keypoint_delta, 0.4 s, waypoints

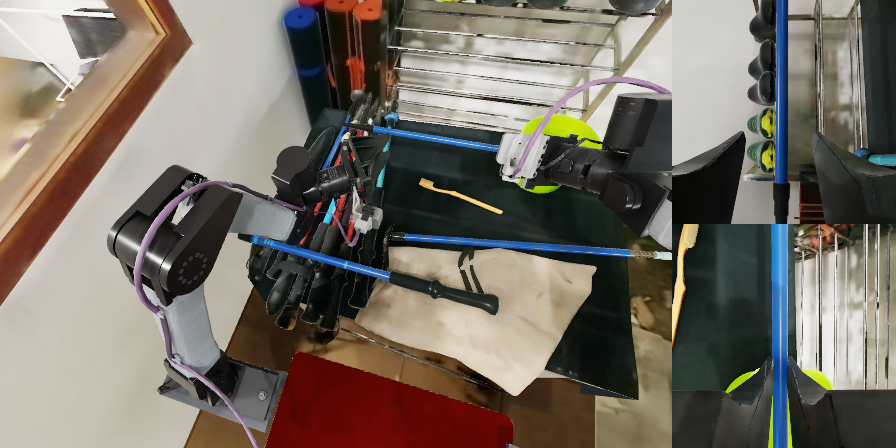R 259 490 362, -55 48 68, 23 -70 68, 10. L 32 498 399, 96 -1 28, 1 100 1, 51. Camera 644, -12 89 44, 99 13 0

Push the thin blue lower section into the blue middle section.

R500500500502493506498507494 L513498546501498493502507493
